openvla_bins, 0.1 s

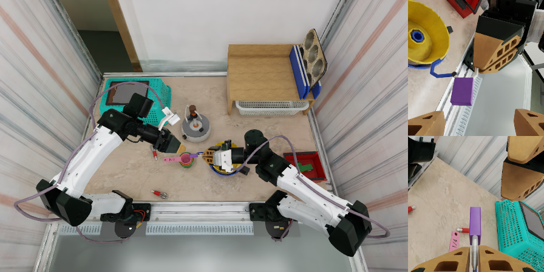R 5 68 776, -97 2 25, -6 -99 -13, 3. L -79 37 750, 85 40 33, 28 18 -94, 47. Camera 960, -1 -48 -88

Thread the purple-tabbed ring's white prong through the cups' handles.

128 128 128 128 128 128 0 128 128 128 128 128 128 132
